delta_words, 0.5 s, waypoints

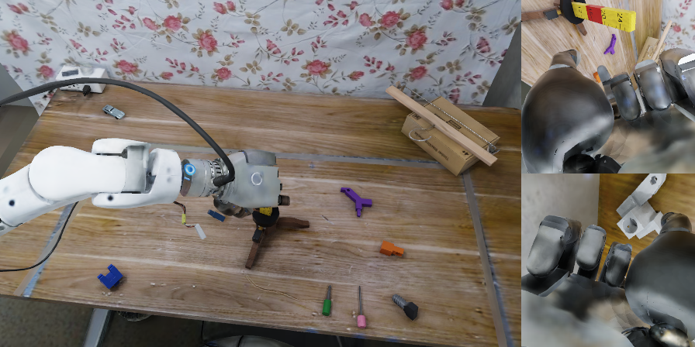R 641 829 311, 0 100 0, -63 0 -78, 54, tips 26 -128 249, 25 -195 249, 29 -143 144, 51 -138 138, 63 -148 117. L -1 625 397, 2 90 44, 94 -17 30, 32, tips -44 149 230, -42 190 229, -14 157 133, 6 159 130, 23 168 117. Camera 891, 0 80 60, 100 0 0

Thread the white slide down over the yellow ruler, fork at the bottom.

R right 22 down 33 near 8 tipaway 0 close 12t502496499i502506499 L right 0 tipaway 0 open 2t500500500i500499500m500500500r500500500
